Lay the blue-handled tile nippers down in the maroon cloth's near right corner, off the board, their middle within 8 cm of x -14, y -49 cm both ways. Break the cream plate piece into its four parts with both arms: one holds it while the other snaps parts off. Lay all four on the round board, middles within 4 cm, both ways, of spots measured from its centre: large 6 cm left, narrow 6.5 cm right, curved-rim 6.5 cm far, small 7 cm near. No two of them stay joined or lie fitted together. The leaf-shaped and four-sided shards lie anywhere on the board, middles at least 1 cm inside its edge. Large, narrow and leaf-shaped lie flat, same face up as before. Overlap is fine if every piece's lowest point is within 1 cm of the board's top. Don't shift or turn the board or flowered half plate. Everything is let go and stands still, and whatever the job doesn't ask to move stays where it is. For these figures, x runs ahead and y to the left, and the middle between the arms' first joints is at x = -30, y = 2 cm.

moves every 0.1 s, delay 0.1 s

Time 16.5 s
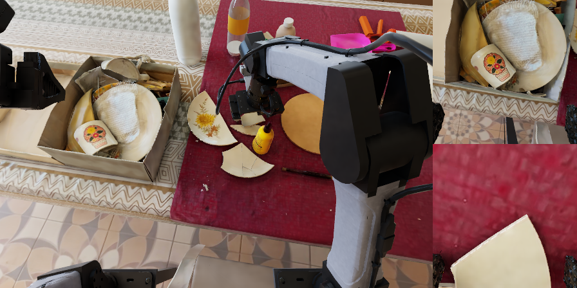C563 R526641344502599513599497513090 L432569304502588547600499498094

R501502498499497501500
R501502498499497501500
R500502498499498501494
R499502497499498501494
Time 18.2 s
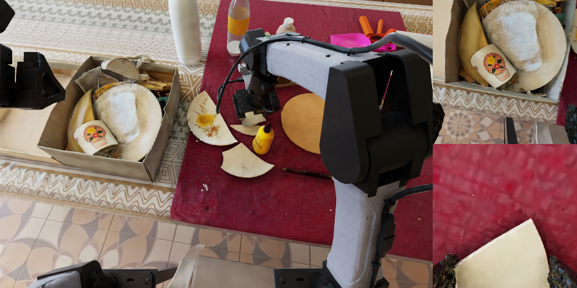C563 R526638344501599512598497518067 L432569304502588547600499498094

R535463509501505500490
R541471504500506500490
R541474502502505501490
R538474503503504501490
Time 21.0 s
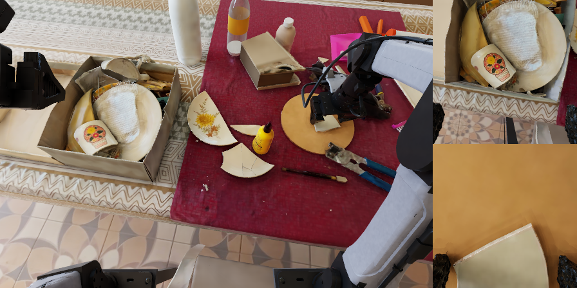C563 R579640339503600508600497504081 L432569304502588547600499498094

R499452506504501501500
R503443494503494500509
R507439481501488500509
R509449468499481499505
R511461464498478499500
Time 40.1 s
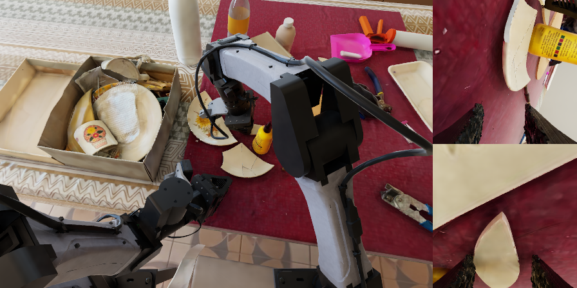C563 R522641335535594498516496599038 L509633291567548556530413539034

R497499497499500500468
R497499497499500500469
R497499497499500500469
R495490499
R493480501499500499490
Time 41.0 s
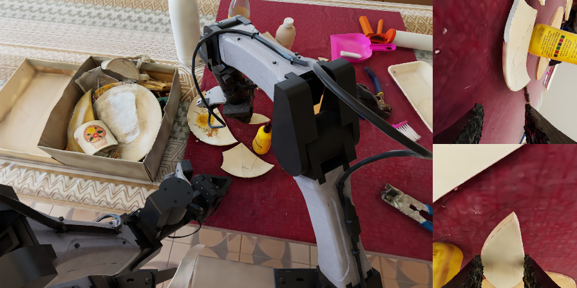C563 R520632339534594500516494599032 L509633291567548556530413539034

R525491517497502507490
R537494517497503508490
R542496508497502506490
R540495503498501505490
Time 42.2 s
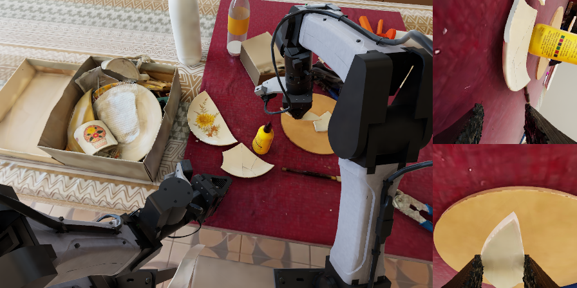C563 R558631339528595488528504596032 L509633291567548556530413539034

R533484488508502498490
R534484486508502497490
R525484496509501497490
R526487495508501496490
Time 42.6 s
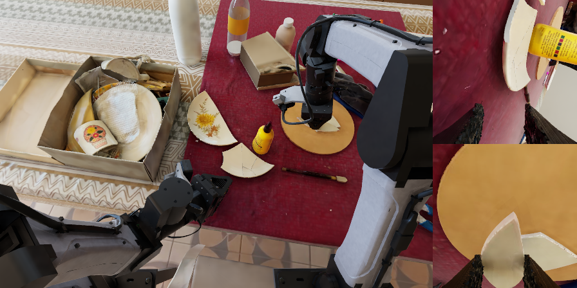C563 R568631331527595486532505595032 L509633291567548556530413539034

R528491492508501495490
R528492489507501495490
R528494492507501495490
R525497498509501495490
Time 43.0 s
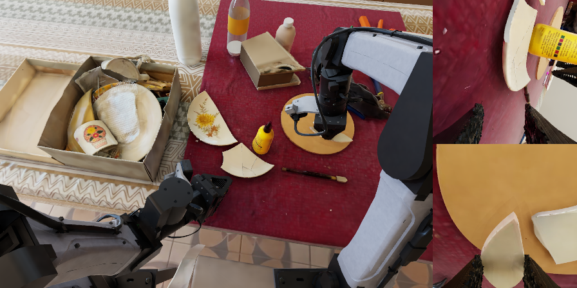C563 R575633324529594484535505594032 L509633291567548556530413539034

R517502502508500495490 L499503507
R511504506508499496490 L499505515
R506500512508499496490 L501506519
R504499513508499497490 L509499521502501498500
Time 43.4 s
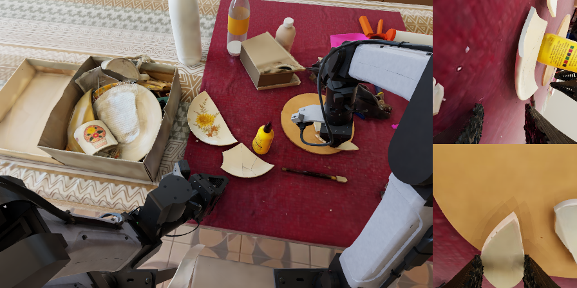C563 R579637321531594485536503593032 L507636293565551556531414541034

R504496512507499497517 L511498519502502498500
R503495509506499498517 L510499518502502498500
R503494508505499498515 L508500518
R503493507505499498500 L508500517
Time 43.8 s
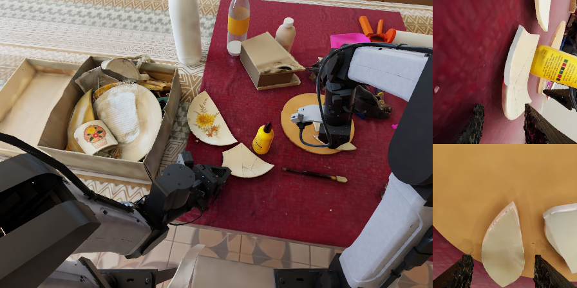C563 R579638322531594487536501593047 L508636299566549557530413540033

R503485507504499498500 L507501513
R503479506504499498500 L506501509
R502474506504499498500 L505501506
R502470506504499498500 L505502505
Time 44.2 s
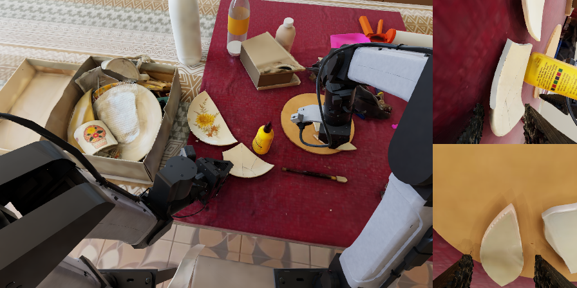C563 R579638322532594488535500594047 L510636303566548558529413539033

R502468507504499498500 L505502505
R502470506504499498500 L505502504
R502472504503499498500 L504502504
R501473503503500499500 L504502504
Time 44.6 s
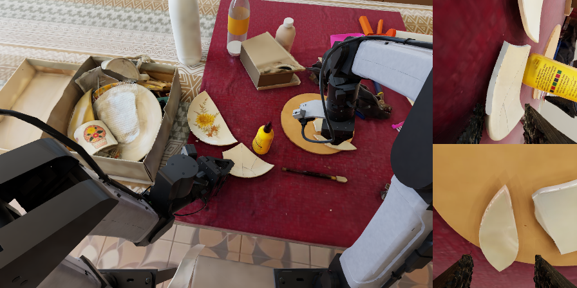C563 R579634323532594489535499594047 L510636303566548558529412539033

R501473504503500499500 L504502504
R501474505504500499500 L503502504
R501477504504499499500 L503502503
R501480503503499499500 L503502503
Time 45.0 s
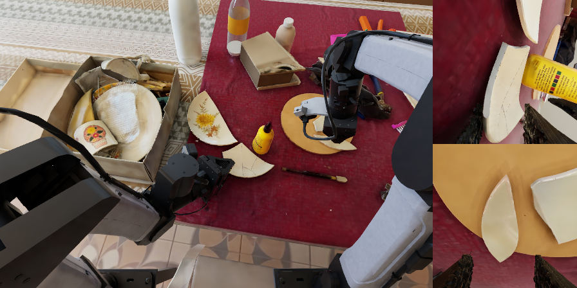C563 R580631323532594488535500594047 L511636304566547558529412539033

R501482504503499499500 L503502503
R501483504503500499500 L503502503
R501483505504500499500 L502502502
R501485504504500499500 L501502500
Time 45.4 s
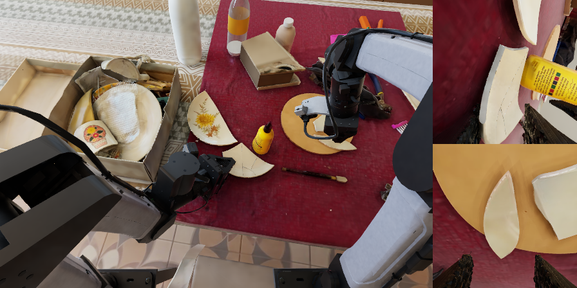C563 R579630323532594489535499594047 L511636305567547558529412539033

R501489502 L500502499
R501496501 L500502499
L500502499
R500502500 L500502499
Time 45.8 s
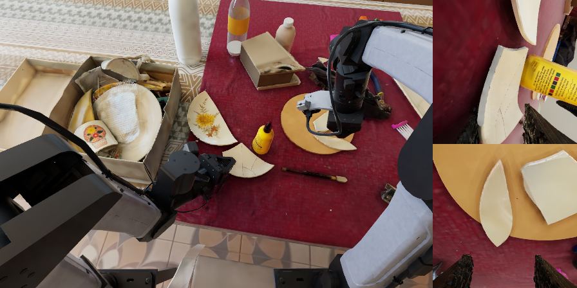C563 R580626324533594492535496594047 L511636305567547557529412538033

R500502500 L500502499
R500502500 L500502499
R500502500 L500502499
R500502500 L499502499
R500502500 L499502499
R500502500 L499502499
R500502500 L499502499
R500502500 L499502499
R500502500 L499502499
R500502500 L499502499
R500502500 L499502499
R500502500 L499502499
L499502499
L499502499
L499502499
R500499500500506504500 L498501498499500501466
R500497500502513508500 L497501497499500501466
R499495501502519513500 L499496499501500499488
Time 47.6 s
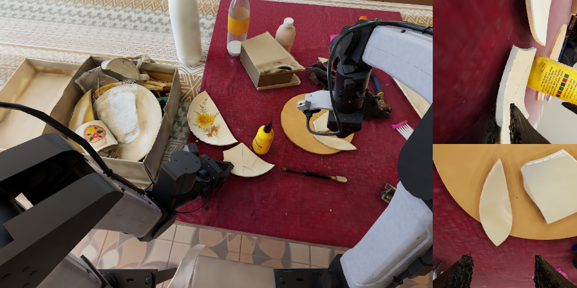C563 R580625324533594492536495593048 L511638304566550556531414540010

R496497499502523516500 L499494500502500498492
R492499497501525519500 L499494500502500498492
R487501495501525520500 L499494500502500498492
R486500495501525521500 L502492492
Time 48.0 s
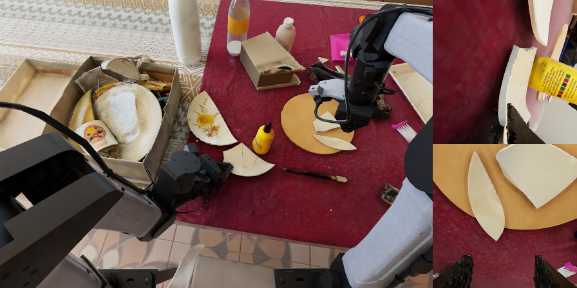C563 R583622326522597492554495584048 L511638304566550556531414541008

R485499497502526521500 L504489485
R485498498502526522500 L503487482
R485497500502526522500 L503485480
R485497500502526522500 L501472487502498498492
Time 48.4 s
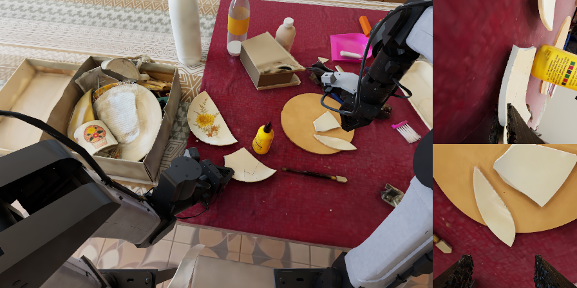C563 R582620325505600493571501570048 L512638300567551554532414540008

R485496502503526522500 L500458493502497497492
R484496502503525521500 L499446498503496497492
R484494503503524521500 L500440501504496496492
R485494503503520518500 L501449503503497497492
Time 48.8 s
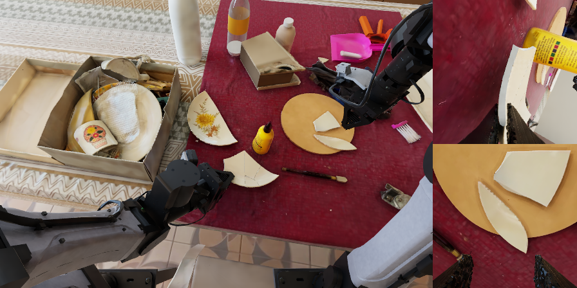C563 R582619325490599497584511553048 L511630295567552553534415541008

R486493503503518517500 L503447506503497496492
R486492503503517517500 L503443507503497496492
R486491503503518517500 L503436509504497495492
R487490502504519517500 L502429514506497494492
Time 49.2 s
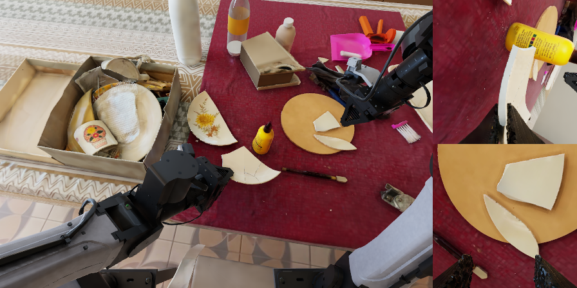C563 R581618326479598501590519539048 L510620294565555552535417543008

R487490502504519517500 L500430516505498494492
R487489502505519517500 L498434517505498494492
R488484505507520517500 L501438524505500494492
R488481508509521517500 L506441529505502493492
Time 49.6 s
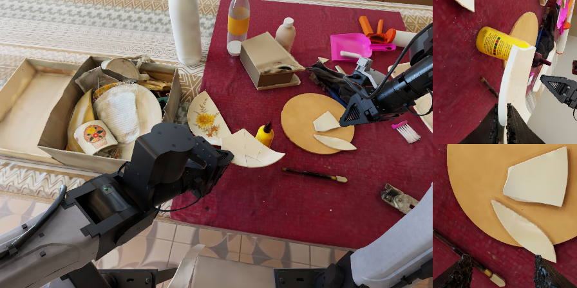C563 R580619324468595504592530524048 L509607299564555554534417545008

R489481509509518514500 L508448526506503493492
R490481510509517514500 L514461530506504493493
R490482510509517514500 L517469534506506493493
R491483510509518514500 L519470541506506493493
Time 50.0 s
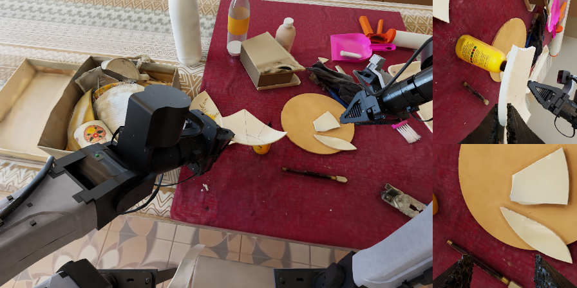C563 R579617324461591512592538510048 L509600307564556552533418547008

R491482509509518514500 L524466545508506491493
R492481511510518514500 L529463544510506490493
R492480511510518515500 L532463545510506490493
R493482511509514512500 L526462534512505490493
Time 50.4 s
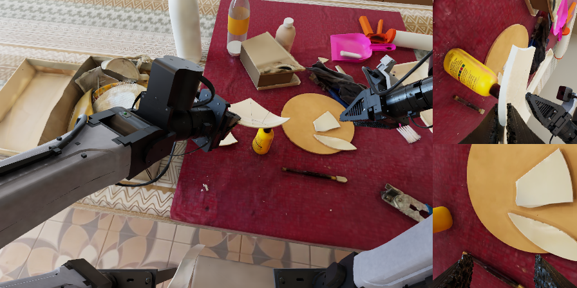C563 R578616324456587521589546496048 L514603319566559546535422551008

R493482511509514512500 L527461536513504490493
R493481511510514513500 L531460537513504490493
R493480509510516514500 L538461546513504489493
R494480510510513511500 L531462536513504490493
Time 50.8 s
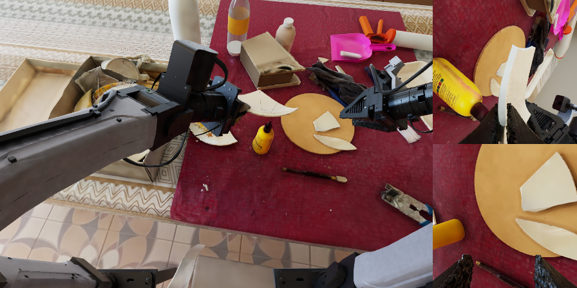C563 R578615325453583528584552486048 L520604327568560543536422552008

R494479511510515512500 L531467533512504490493
R494479512511516513500 L533469534512504489493
R494480510510516513500 L533470535513503489493
R493479512511518515500 L532480530512503490493
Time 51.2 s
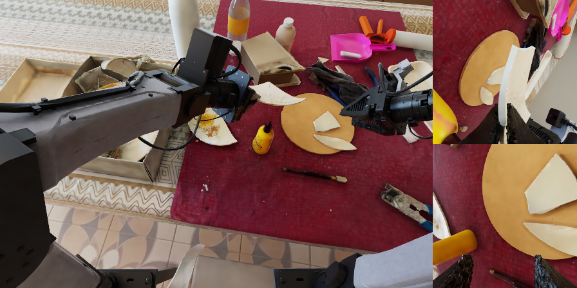C563 R577614325451579537577559476048 L527607336569559541536422552008

R491478513512520516500 L532486526513503490493
R492479512512516514500 L529478523513502490493
R488478515512517514505 L529483520514502489493
R484478518513518514505 L529485518515502489493
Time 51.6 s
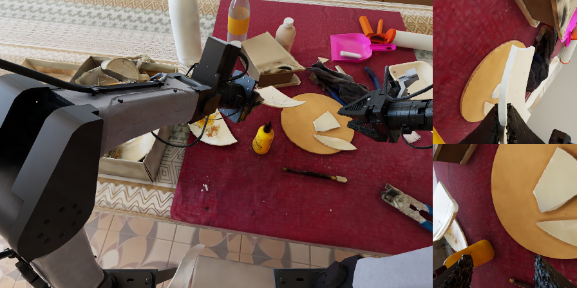C563 R575613325451574546566566464049 L530616340569561539537424553008

R484480515512515513500 L527479518515501489493
R481478517513515514500 L522474515513501490493
R480477519514517514500 L518466514513500490493
R476479517514520516500 L516461514513500490493
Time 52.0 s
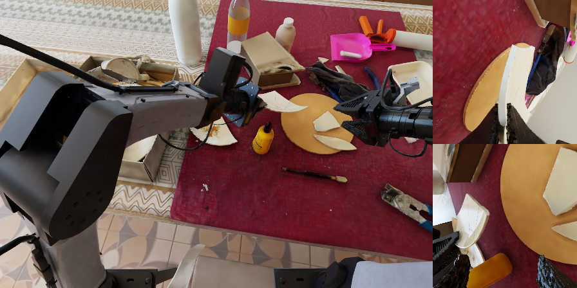C563 R571613325455568557552573455052 L533622341570560539537423552008

R477476518515521517500 L516462514513500490493
R482474521515523516506 L515464513512500490493
R486474521515524515506 L514465512511500491493
R488476524514522513505 L512469511510500492493
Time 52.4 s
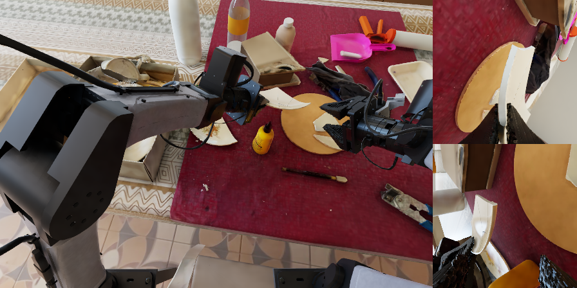C563 R562614326458560568531580449056 L535619342572556541535420549008

R490477527514520511500 L509474509508500494493
R492479532514516508500 L505481507506500496493
R494482532513512505500 L502488504504500498493
R496486529512508503500 L500493501
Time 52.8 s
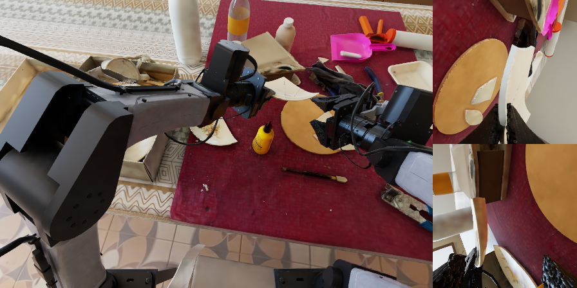C563 R557613331465553577514584448059 L538614344575550544531415544008

R498492525509505502500 L499496500
R499491522509503501500 L499497499
R498489520509502501500 L499497499
R497485520510501500500 L499497499
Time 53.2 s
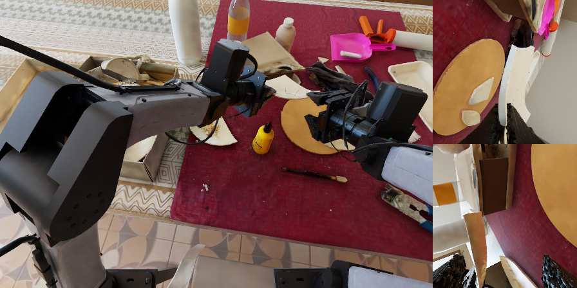C563 R556616336468552579509585448059 L538613345575549545530415543008

R497483521511500500500 L499498499
R497482521511500500500 L499498499
R497481522511499500500 L499497499
R497479520511499500500 L499498499
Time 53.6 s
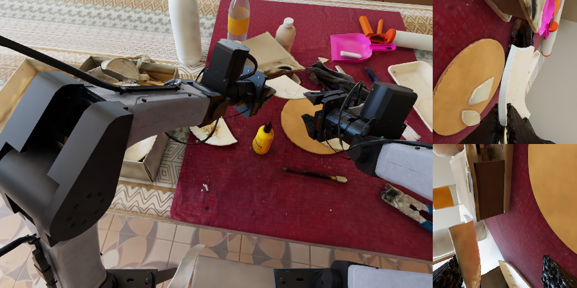C563 R556618338469553579508585447059 L538613345575549545530415543008

R498478517511499499500 L499498499
R498478515510499499500
R498479513510499500500
R498480513510499500500 L499502499
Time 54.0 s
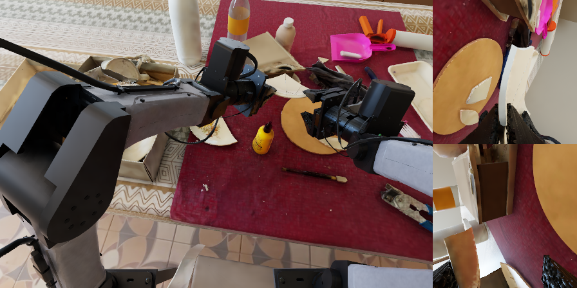C563 R556618339469552580508585448059 L538612345575548545530414542008

R498481512509499500500 L499503499
R498482511509499500500 L499503499
R498485509507499500500 L499503499
R499490506505499500500 L499503499
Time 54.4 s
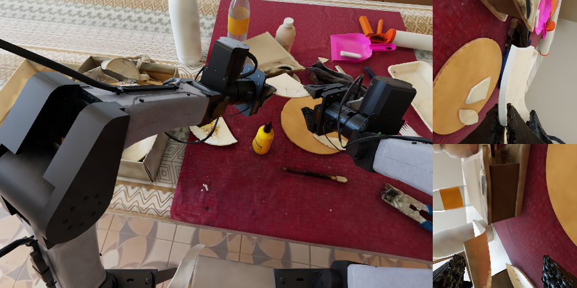C563 R555615341469548582509587452059 L538612345575548545530414542008

R499495503 L499503499
R499498501 L499503499
L499503499
L499503499
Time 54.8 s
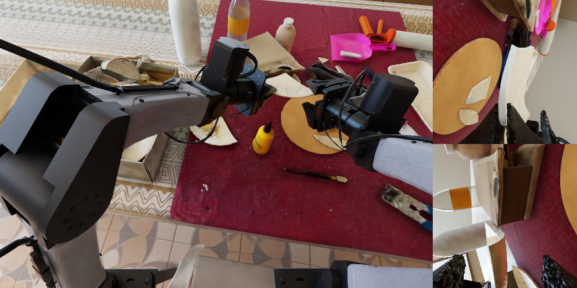C563 R556613343470545584509589456059 L538612345575548545530414541008

L499503499
L499503499
L499503499
L499503499
L499503499
L499503499
L499503499
L499503499
L499503499
L500502500
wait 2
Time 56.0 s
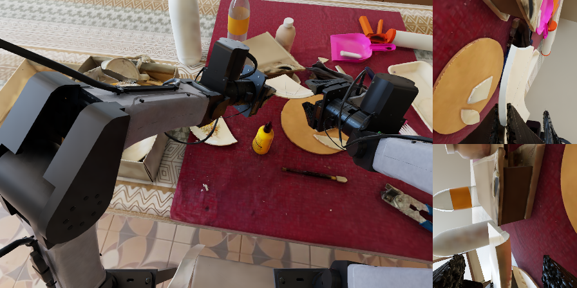C563 R556613343469545584509589456059 L538612344575548545530414542007

hold
hold
R502499496500500495481
R505496494500500491481
R505496494500500491479
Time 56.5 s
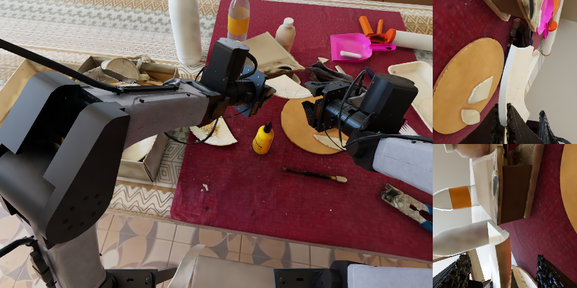C563 R555613343469546583509589455046 L538612344575549545530414542007

R505493496502501492488
R506489499503502493493
R506488500504502494500
R506488500504502494500
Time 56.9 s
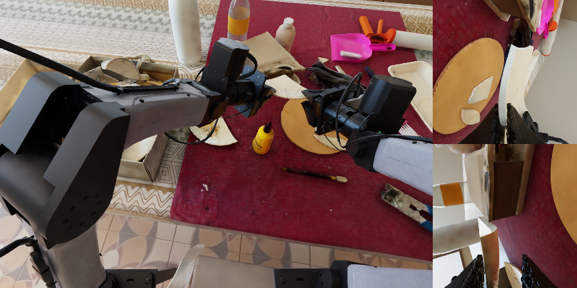C563 R555615341468549581512587453029 L538612344575549545530414542007

R506488500504502494500
R506490500503502495489
R504495500502502497489
R503500500500501499494
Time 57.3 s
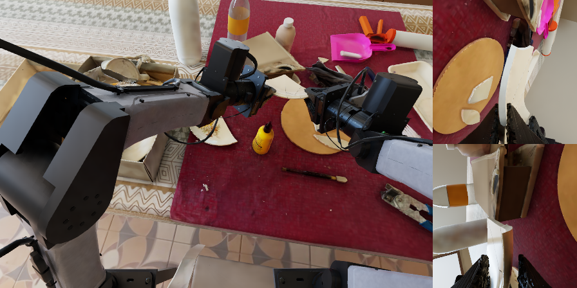C563 R556612341471547583516588456022 L538612344575549545530414542007

hold
hold
hold
R500501500500500500481
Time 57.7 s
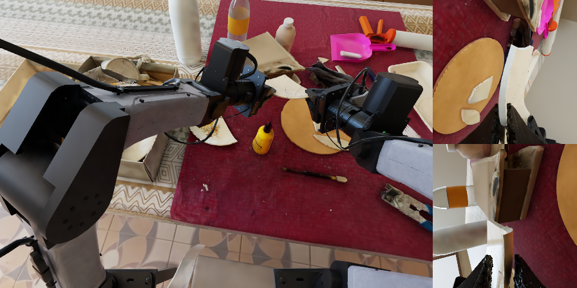C563 R556612341472547584516588456019 L538612344575549545530414542007

R500500500500500500481
R500500501500500500494
R500499501500500500494
R500499501500500500494
R499499501497499495494
R497499501493499490494
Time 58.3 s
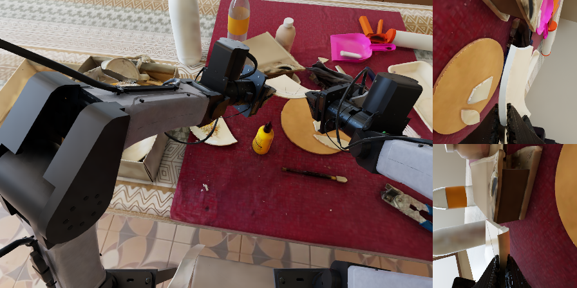C563 R556612341472548583517588455006 L538612345575548545530414542007

R498499500490499486494
R499500498488499483494
R501501495487499483494 L501502497
R503503493486499482494 L501502497
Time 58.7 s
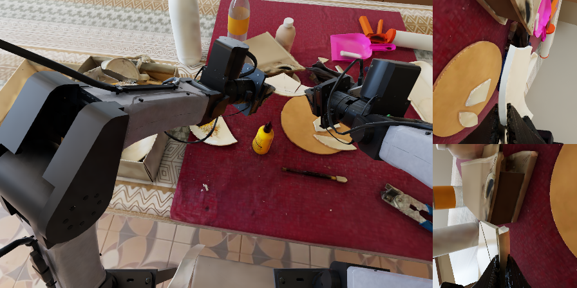C563 R556611342478558579528581448006 L537612346574548546529414542007

R515505491489499487494 L502502496
R525506488493500493494 L501502497
R529512498496500500494 L501502497
R528518507497501505494 L501502497
